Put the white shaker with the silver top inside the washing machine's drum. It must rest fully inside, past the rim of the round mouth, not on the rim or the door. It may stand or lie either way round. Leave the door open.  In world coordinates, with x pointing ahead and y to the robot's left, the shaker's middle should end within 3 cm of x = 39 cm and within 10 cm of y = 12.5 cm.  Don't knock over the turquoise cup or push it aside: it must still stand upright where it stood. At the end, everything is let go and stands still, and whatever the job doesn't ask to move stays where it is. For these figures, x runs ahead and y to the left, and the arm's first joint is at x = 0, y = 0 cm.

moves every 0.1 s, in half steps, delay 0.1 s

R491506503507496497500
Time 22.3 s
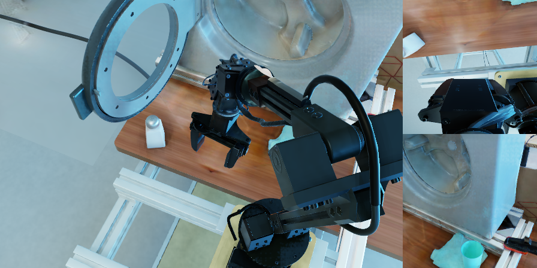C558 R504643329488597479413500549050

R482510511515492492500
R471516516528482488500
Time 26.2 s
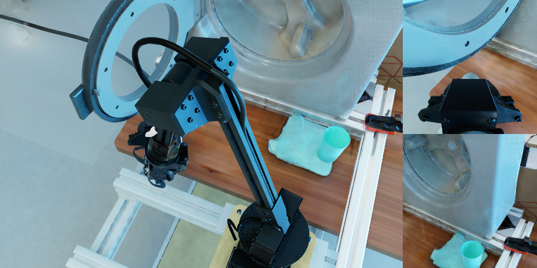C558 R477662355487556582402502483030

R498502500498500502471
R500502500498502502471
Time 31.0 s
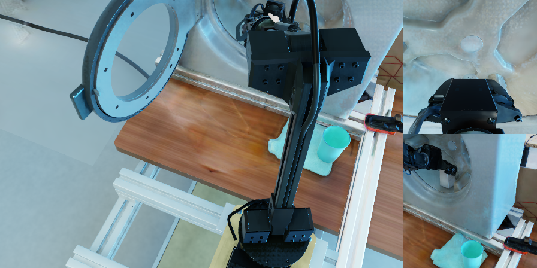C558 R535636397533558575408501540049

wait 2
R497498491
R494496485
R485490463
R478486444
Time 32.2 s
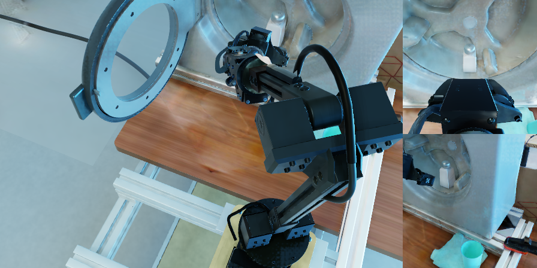C558 R525630373532558575408500540049

R493498479
R498502490
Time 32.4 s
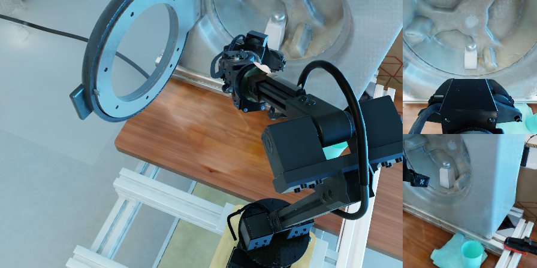C558 R524629372532557576408499539049

R501500494
R503500494
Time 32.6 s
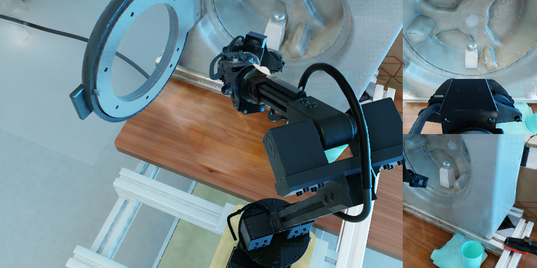C558 R524629372532557575408499539049

R503502492
R501502492
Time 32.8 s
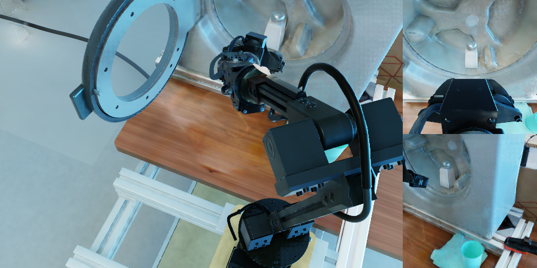C558 R524629371532557575408500539049

R501502494
hold
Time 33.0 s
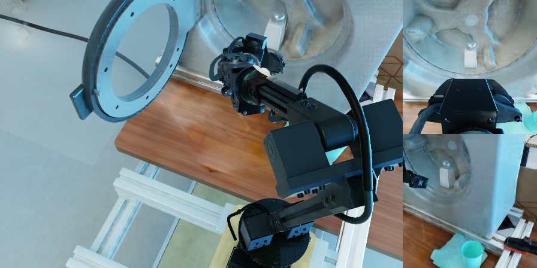C558 R524630371532557575408500540049

hold
hold
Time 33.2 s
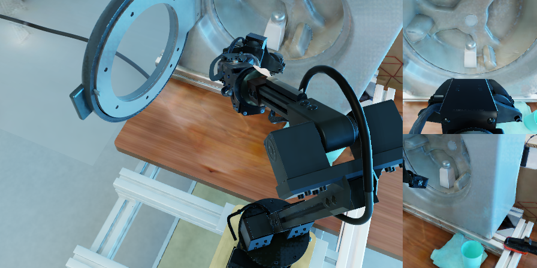C558 R524630371532557575408500540049

hold
hold
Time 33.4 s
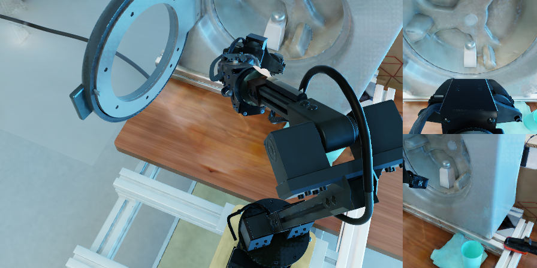C558 R524630371533557575408500540049

hold
hold
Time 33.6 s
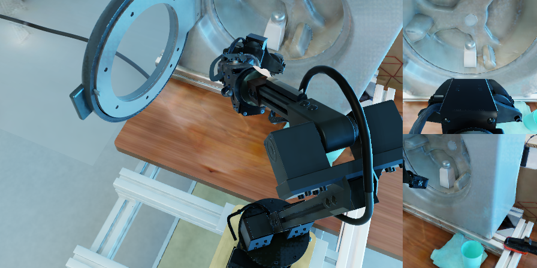C558 R524630371533557575408500540049

hold
hold
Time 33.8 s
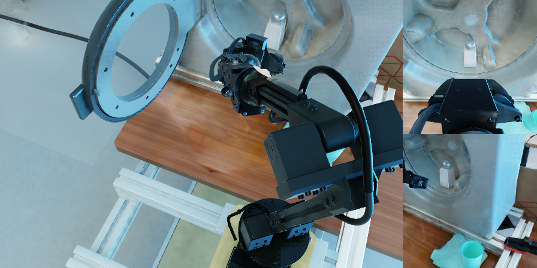C558 R524630371533557575408500540049

hold
hold
